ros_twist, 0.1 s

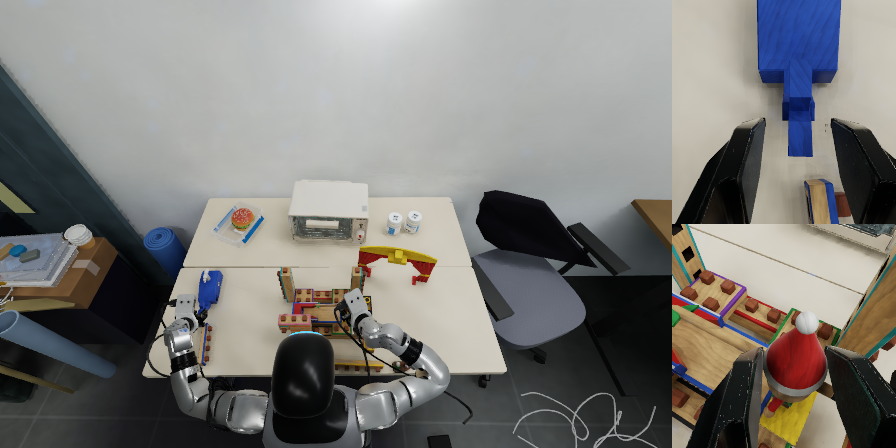R 297 -88 137, 75 40 -52, 48 -88 2, 33. L 314 389 59, 71 2 -71, 2 -100 0, 37. Camera -111 -44 1030, 63 -2 -78, -2 -100 1

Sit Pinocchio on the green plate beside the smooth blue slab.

right_twist: {linear: {x: -0.006, y: 0.000, z: -0.022}, angular: {x: -0.07, y: 0.07, z: 0.03}}
right_gripper: {position: 0.019}
left_twist: {linear: {x: 0.000, y: 0.000, z: 0.000}, angular: {x: 0.00, y: 0.00, z: 0.00}}
left_gripper: {position: 0.037}
